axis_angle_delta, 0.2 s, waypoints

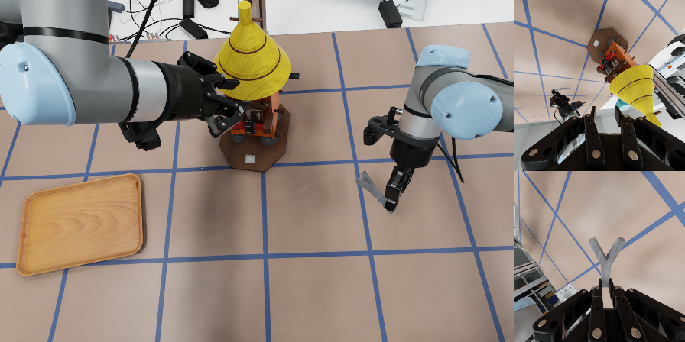R 399 -284 100, -52 12 -85, 65 -59 -48, 16. L 517 28 350, 45 -58 -68, 88 40 24, 42. Camera 166 -19 798, 42 4 -91, -3 -100 -5

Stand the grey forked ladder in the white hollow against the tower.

right position: 0.1 1.4 0.4; rotation: 0.91 0.06 0.41 4.6; gripper: 0.0
left position: -1.7 0.3 -1.5; rotation: -0.75 0.65 -0.11 4.5; gripper: 4.2
